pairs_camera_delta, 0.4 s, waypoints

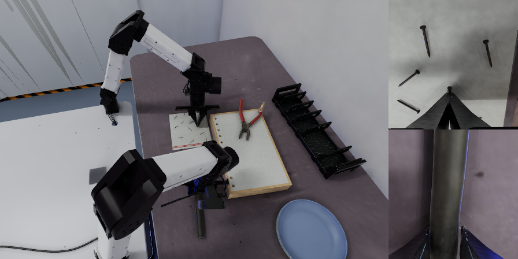R 11 209 712, -18 57 80, -98 -4 -20, 21. L 14 -22 870, 1 82 57, 100 -4 3, 0. Camera 719, 0 -57 -82

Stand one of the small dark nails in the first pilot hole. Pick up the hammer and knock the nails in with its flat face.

R: position x=+6 y=-19 z=-34 rotation rx=+0.1 ry=+2.0 rz=-1.4 grip=-21 | L: position x=+4 y=-4 z=-27 rotation rx=+3.6 ry=+8.1 rz=+2.3 grip=-1
